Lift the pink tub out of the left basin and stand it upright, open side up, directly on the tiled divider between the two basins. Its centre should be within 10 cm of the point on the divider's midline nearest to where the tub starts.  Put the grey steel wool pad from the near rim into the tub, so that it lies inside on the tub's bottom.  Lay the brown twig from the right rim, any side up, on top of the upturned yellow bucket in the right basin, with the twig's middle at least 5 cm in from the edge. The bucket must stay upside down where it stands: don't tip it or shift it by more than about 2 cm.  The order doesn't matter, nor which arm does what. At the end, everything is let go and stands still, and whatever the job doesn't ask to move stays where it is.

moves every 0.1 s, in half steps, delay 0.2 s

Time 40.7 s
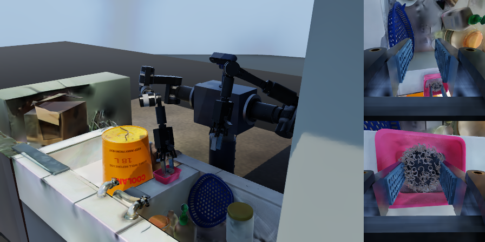C520 R483694602513594468432485428041 L537654584484597482436476428029 E500534

R503526497
R501516499501502499516
R500506500501502499516
R500500500500500500515
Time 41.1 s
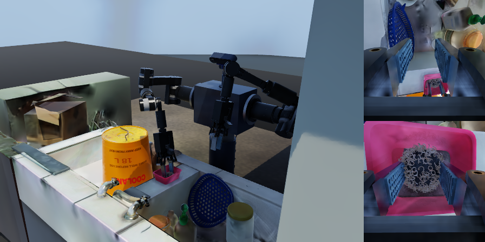C520 R483699602513594468432485428041 L537654584484597482436476428029 E500534

R500500500500500500508
hold
hold
hold
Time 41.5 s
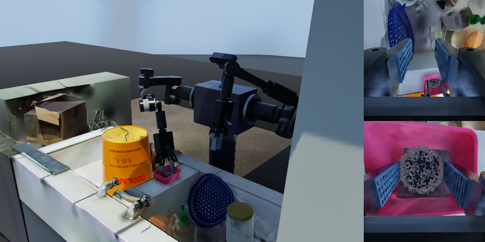C520 R483700602513594468431485429054 L537654584484597482436476428029 E500534

R498478504
R498454507
R498428515
R499412523
R505412539499500501531
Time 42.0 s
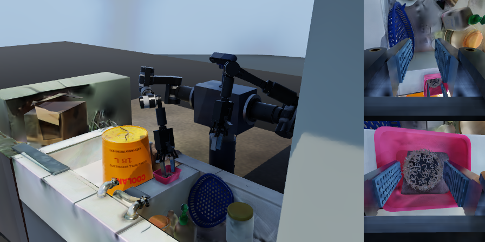C520 R483693603513594468431486429054 L537654584484597482436476428029 E500534

R513418553499500501531
R514424560500500500523
R515426559500500500507
R512442546
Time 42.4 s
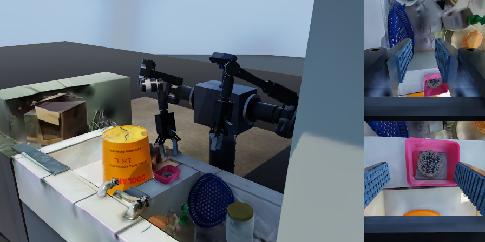C520 R485676612513594468431485429081 L537654584484597482436476428029 E500534

R508458533
R503480516
R501494504
hold
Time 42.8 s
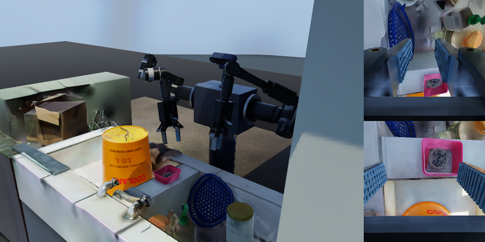C520 R487666620513594468431485429083 L537654584484597482436476428029 E500534

hold
hold
hold
hold
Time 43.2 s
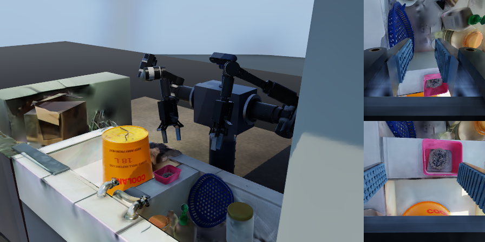C520 R488665621513594468432485429083 L537654584484597482436476428029 E500534

hold
hold
hold
hold
